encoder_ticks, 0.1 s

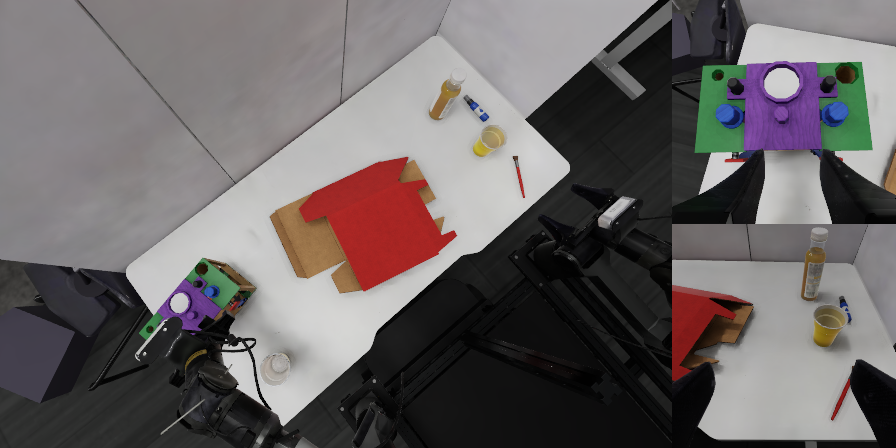R joints 2 -2 -23 0 59 -2, 117 -310 237, 88 3 -48, 4 -100 1, 100. L joints 20 89 -83 -5 57 10, 381 447 268, 49 13 -86, 24 -97 -1, 39. Camera 280 197 948, 15 -13 -98, -62 -78 1
2072,2023,1782,2043,2717,2024,100,2281,3060,1106,1993,2696,2163,39

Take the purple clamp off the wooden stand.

2072,2023,1782,2043,2717,2024,100,2290,3090,1082,1984,2687,2169,38
